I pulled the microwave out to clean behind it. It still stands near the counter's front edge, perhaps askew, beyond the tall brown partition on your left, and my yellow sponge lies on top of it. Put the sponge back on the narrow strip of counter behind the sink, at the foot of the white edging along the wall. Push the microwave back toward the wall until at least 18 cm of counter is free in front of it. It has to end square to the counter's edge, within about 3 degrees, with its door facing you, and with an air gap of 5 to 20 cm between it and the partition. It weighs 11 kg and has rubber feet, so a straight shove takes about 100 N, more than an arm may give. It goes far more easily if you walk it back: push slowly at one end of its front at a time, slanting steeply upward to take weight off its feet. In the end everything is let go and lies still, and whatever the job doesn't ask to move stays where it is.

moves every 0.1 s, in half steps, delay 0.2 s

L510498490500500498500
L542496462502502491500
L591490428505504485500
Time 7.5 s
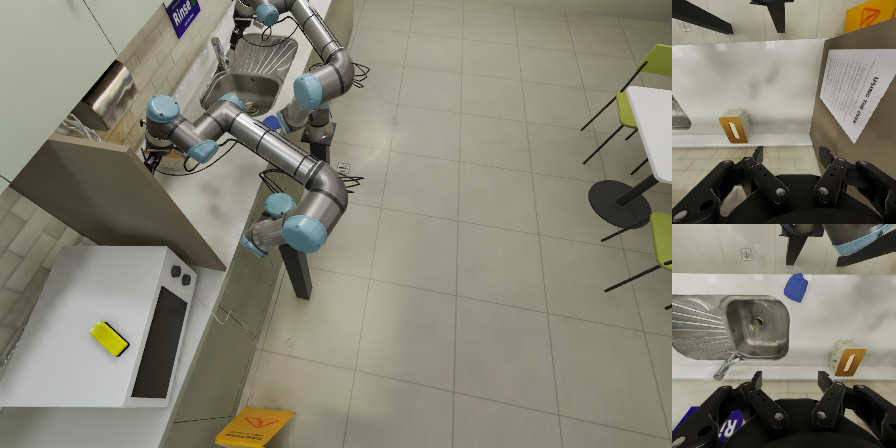C561 R383723600454588509481500402088 L344716424450586513477501403088

L646480400511506480500
L698470391518508476500
L734462402524510477500
L691468432521508484500
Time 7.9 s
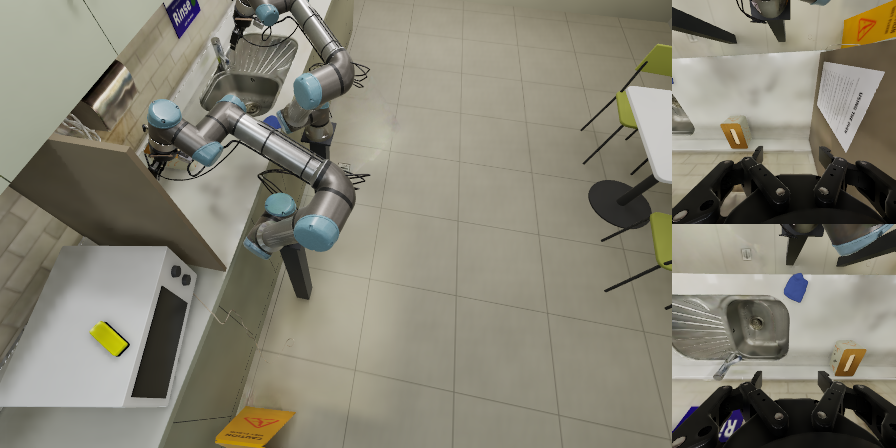C561 R383723600454588509481500402088 L353716416455588515475504403088

L692466459524506489500
L671466481523504494500
L643470494520502496500
L602478500514502497500
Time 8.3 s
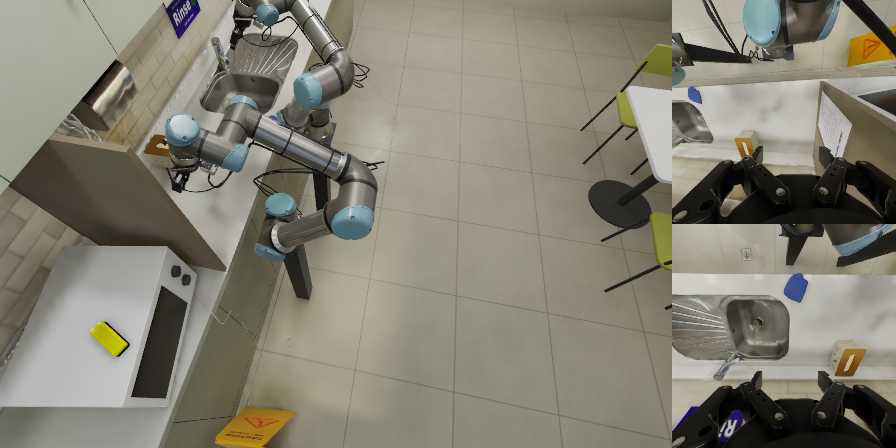C561 R383723600454588509481500402088 L378712406463590525473515405088

L562484503510500500500
L533492502
L516494501
L508496501
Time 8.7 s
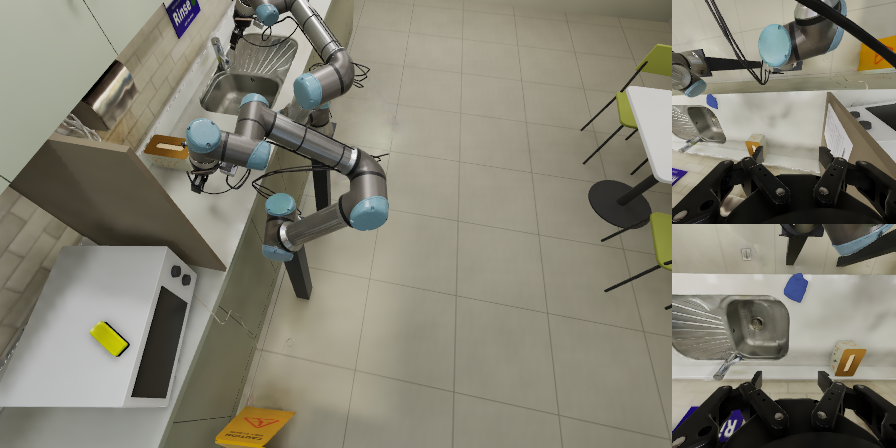C561 R383723600454588509481500402088 L391709406464588531472521406088

L504498501
hold
hold
L499498494500498498500
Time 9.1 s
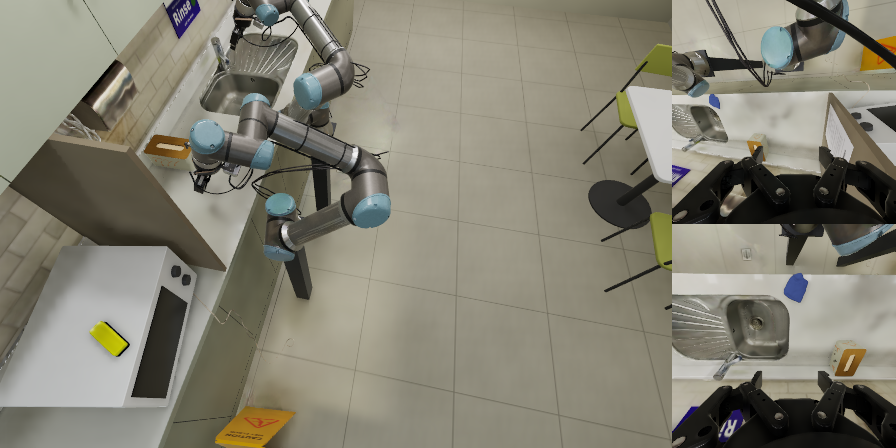C561 R383723600454588509481500402088 L393709406464588532473523407088

L494492479499488496500
L491486453499474492500
L488478421500458488500
L490472388501442482500
L496466356504428479500
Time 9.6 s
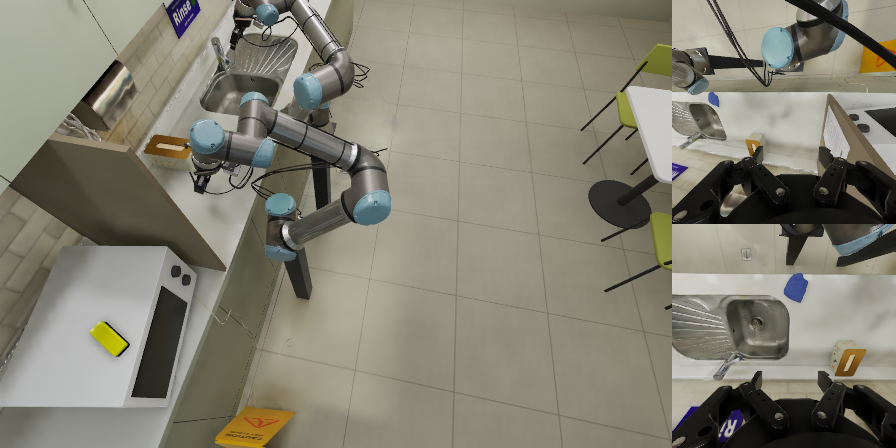C561 R383723600454588509481500402088 L393708404464588530477523405088

L508464332506418477500
L525466314508412476500
L544470307510410476500
L561474312512414477500
